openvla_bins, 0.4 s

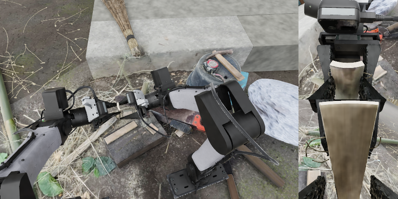R -99 42 701, -94 32 8, -30 -93 24, 50. L -112 32 652, 88 -19 43, 31 92 -23, 27. Camera 795, 0 -56 -83

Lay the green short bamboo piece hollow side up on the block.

128 128 128 128 128 128 97 128 128 128 128 128 128 59
